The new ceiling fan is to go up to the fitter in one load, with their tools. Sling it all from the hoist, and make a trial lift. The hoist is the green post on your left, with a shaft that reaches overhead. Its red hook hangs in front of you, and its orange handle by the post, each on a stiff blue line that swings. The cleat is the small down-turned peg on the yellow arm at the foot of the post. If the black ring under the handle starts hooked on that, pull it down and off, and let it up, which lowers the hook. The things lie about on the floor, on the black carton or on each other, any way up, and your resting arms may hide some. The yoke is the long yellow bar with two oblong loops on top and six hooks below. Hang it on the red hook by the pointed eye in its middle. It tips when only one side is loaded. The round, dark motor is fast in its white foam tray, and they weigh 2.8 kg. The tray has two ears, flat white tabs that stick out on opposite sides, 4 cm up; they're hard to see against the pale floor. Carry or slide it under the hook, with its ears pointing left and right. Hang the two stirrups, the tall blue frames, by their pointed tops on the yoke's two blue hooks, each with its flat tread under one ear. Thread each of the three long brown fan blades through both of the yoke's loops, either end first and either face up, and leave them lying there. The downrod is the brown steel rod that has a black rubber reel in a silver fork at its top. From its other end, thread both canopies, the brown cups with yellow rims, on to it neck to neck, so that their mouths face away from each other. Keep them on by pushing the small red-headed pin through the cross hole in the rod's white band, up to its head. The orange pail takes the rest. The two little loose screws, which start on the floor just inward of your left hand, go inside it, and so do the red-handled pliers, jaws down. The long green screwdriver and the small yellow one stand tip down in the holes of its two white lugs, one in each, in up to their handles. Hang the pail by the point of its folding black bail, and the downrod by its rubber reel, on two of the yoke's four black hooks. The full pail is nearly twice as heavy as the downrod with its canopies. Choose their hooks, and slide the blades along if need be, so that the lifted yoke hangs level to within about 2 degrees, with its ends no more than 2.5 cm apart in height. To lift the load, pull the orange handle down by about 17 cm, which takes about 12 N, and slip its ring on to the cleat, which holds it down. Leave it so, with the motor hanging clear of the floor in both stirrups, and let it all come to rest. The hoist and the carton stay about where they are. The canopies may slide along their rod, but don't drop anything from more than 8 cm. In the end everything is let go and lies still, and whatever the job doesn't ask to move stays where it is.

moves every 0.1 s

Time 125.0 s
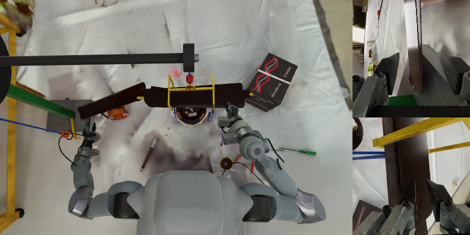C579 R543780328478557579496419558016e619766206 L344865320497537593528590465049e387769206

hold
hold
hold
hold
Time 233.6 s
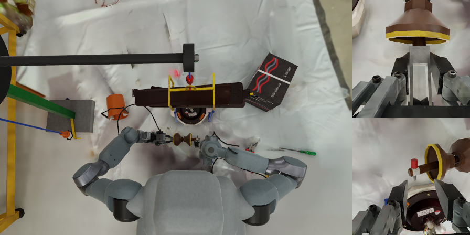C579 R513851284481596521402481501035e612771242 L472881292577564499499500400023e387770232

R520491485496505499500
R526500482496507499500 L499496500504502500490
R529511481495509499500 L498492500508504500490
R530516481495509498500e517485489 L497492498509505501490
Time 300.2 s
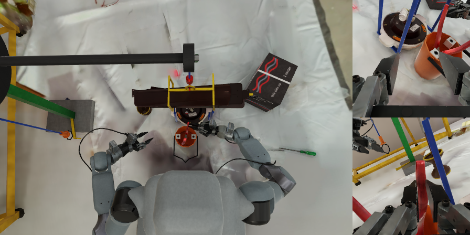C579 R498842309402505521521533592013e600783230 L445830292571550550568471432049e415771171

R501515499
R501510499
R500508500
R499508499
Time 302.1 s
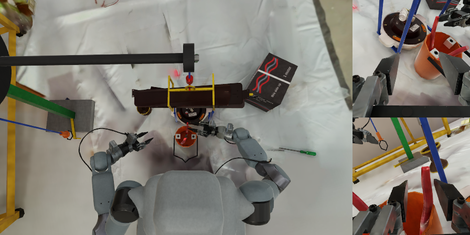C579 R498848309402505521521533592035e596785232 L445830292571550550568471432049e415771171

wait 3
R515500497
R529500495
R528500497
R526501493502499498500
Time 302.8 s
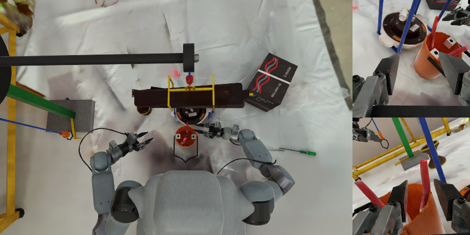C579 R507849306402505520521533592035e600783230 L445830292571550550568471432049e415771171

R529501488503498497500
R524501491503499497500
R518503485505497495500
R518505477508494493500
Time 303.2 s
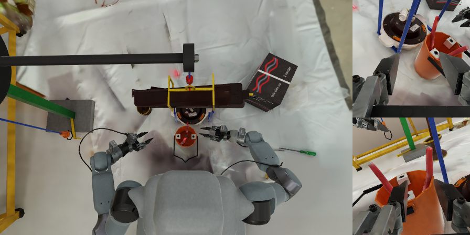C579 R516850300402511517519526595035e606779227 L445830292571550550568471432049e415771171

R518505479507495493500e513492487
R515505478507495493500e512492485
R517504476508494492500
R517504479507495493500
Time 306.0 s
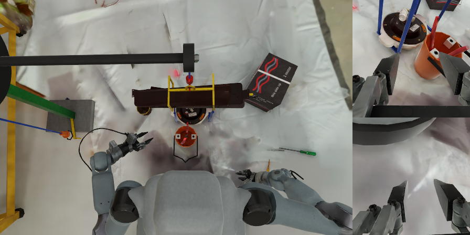C579 R569872236447585505450464578035e637729200 L445830292571550550568471432049e415771171

R525504489510491488500
R524503491510492488500
R524503493510492488500
R524502493510492488500
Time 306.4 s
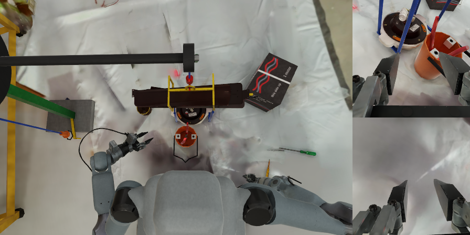C579 R581874232463592513433464565035e639722203 L445830292571550550568471432049e415771171

R524502494510492488500
R524503494510491488500
R525503496510491488500
R526503496510492488500
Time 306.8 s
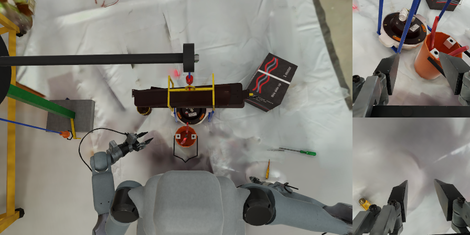C579 R593876231480595526418470548035e639719203 L445830292571550550568471432049e415771171

R527503496510493487505
R528504496509493487505
R528504497509492487500
R529504497510492487500
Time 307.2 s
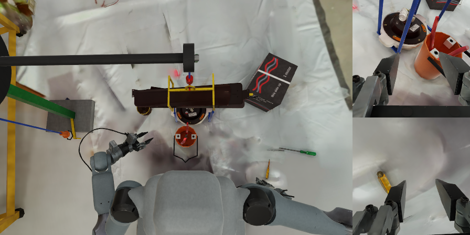C579 R604877231495592538408481534039e638721199 L445830292571550550568471432049e415771171

R517503496506496493500
R516503496504497494500
R519502501506495492500
R519503498506496492500e492507478
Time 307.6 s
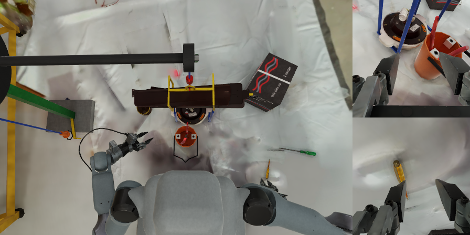C579 R610878230501589545405488527039e637723195 L445830292571550550568471432049e415771171

R511502499504498495500e493504479
R512502499503499496500
R511501501503497495500
R511501500503498495500
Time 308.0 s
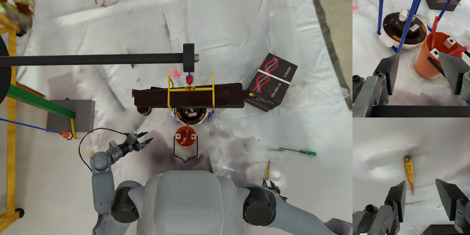C579 R615878229506586550403494522039e634725188 L445830292571550550568471432049e415771171

R509501500503498497500e492504482
R509502500503498497500e491504479
R512501499503499496500
R510501500503499496500
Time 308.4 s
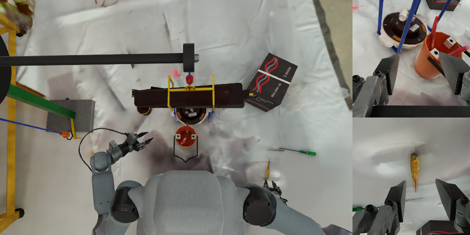C579 R618879229508584554402497519039e631726183 L445830292571550550568471432049e415771171

R507501501
R503501501e496501493
Re497500494
hold
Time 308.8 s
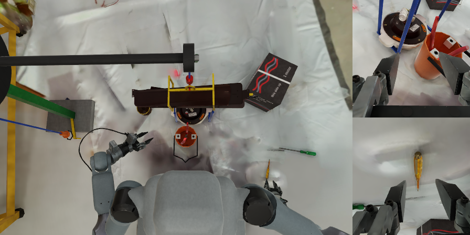C579 R619879229509583555402498519039e630727181 L445830292571550550568471432049e415771171

hold
hold
R502511506
R502520511
R502515511
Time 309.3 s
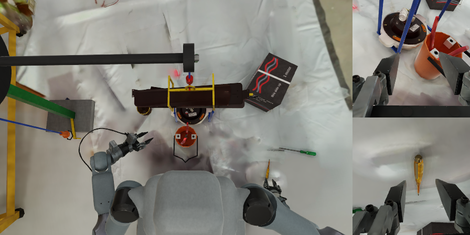C579 R619883232509583555402498519039e628731180 L445830292571550550568471432049e415771171

R502513509e491514491
R502515507e489515489
R504514510
R504508508
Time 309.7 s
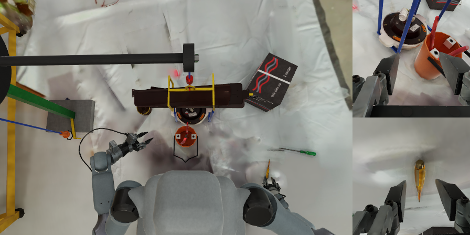C579 R620889234509583555402499519039e625737177 L445830292571550550568471432049e415771171

R502506506
R500508504
R500508505
R500505504
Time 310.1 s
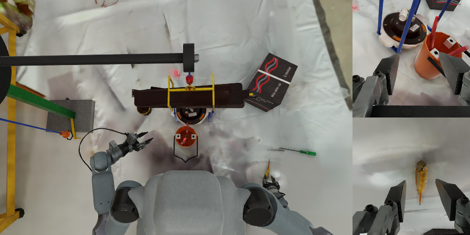C579 R620891236509583555402499519039e624739177 L445830292571550550568471432049e415771171

R501505504
R500506504e495507496
R500506505e494508496
R502504504
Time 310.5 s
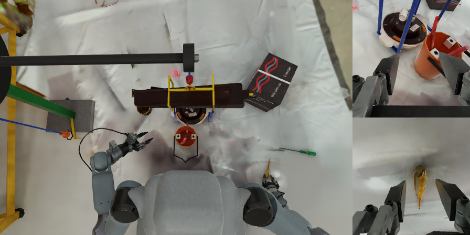C579 R620893237509583554402498519039e622742176 L445830292571550550568471432049e415771171

R502501504500501500461
R501500502500501500461
R500499502500500500473
R499499502500500500486
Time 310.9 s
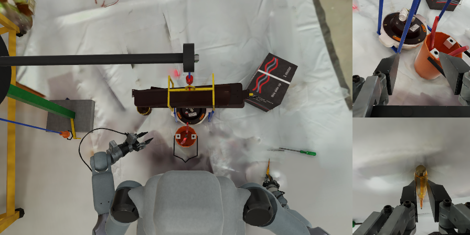C579 R621894237509584554402499519015e622742176 L445830292571550550568471432049e415771171

R499500502500500500486
R500500501500500500486
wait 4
R498488494
R497476486
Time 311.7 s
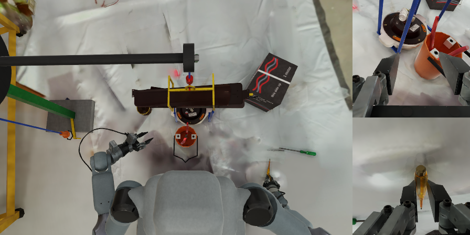C579 R621891236510584554402499519015e623739177 L445830292571550550568471432049e415771171

R490470485499501502490
R483470490497502503490
R470469502494503507490
R459470509491504510490
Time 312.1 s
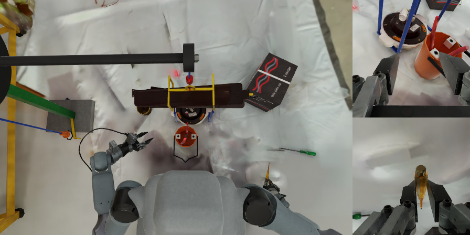C579 R614879232507588547403495524015e629726180 L445830292571550550568471432049e415771171

R451468517490504511490
R448468517489504512490
R447468519489504512490
R448469518488505512490
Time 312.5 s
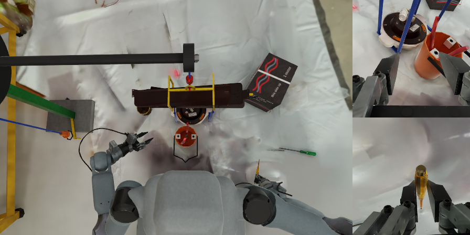C579 R595867238495595531407484534015e636717191 L445830292571550550568471432049e415771171

R455473517491505511490
R463477517493504508490
R468481513493504507490
R479487511497502505490
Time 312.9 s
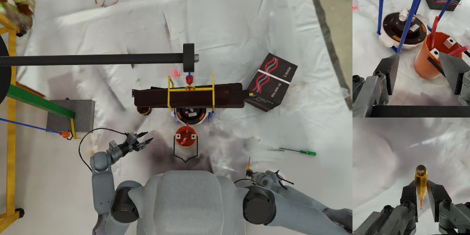C579 R582859244485597521412477542015e638715197 L445830292571550550568471432049e415771171

R480488511497502504490
R474485510493505506490
R467481517494505508490
R469482519494505507490
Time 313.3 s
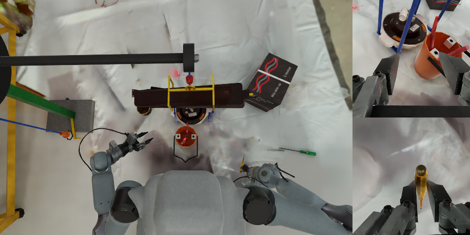C579 R573854247479597514417475549015e639716199 L445830292571550550568471432049e415771171

R469483518493506506490
R468482518494506506490
R468483518495507507490
R468484518494507507490
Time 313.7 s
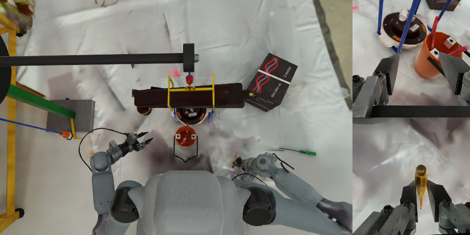C579 R561847254471596506425473560015e638724200 L445830292571550550568471432049e415771171

R469485519494507506490
R469485521494507506490
R469485519494508506490
R471486520494508506490
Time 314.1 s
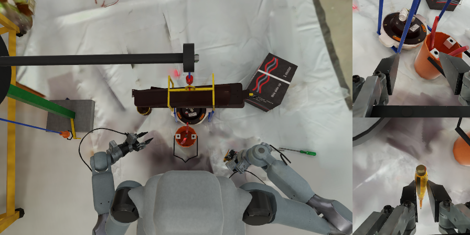C579 R547840261462592499436474572015e633740201 L445830292571550550568471432049e415771171

R470487519494508506490
R470488520494509506490
R469489518494509506490
R470490518494508506490
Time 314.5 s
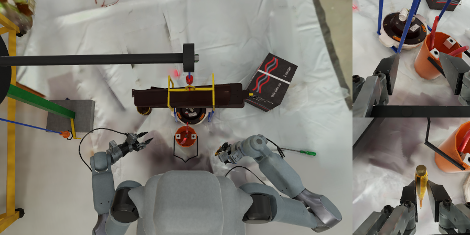C579 R535835269453588496448476582015e627755204 L445830292571550550568471432049e415771171

R469490517494508506490
R470490517494508506490
R468491516493508507490e490517522
R468492517493508507490e492514524
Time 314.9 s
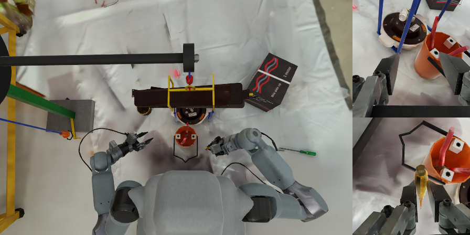C579 R522831275444583494460480589015e621765211 L445830292571550550568471432049e415771171

R471493516494508506490
R468493514494508506490
R467494513494508507490
R467494514494508507490e487513516
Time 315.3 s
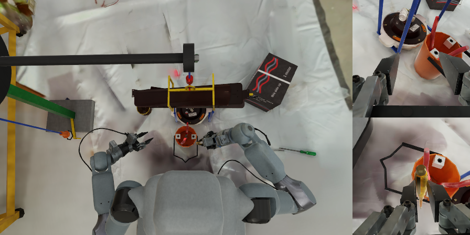C579 R509828282435576494473484595015e614773216 L445830292571550550568471432049e415771171

R467495514493508507490e488511517
R468495514494507507490
R467495513494508507490
R467496514494508507490
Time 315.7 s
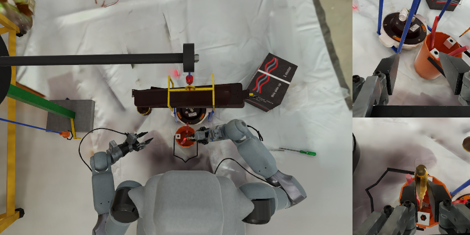C579 R496825288427568496485490598015e607779221 L445830292571550550568471432049e415771171

R466495513494508508490
R470496512494507507490
R481498508496504504490e488507506
R485502507497504503490e490506505
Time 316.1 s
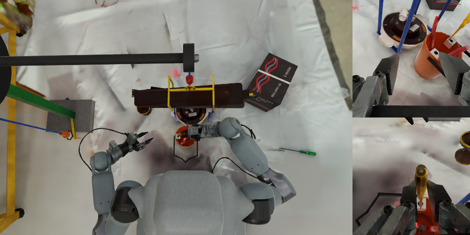C579 R485824293421562499495495600015e599784223 L445830292571550550568471432049e415771171

R485504506497504503490
R485504504497503503490
R490504503497502502490
R495506501
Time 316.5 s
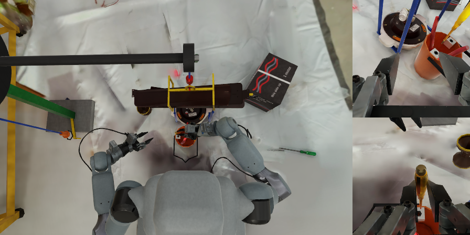C579 R481825295419559499498498600015e596786223 L445830292571550550568471432049e415771171

R498508501
R499508500
R499508500
R499508500
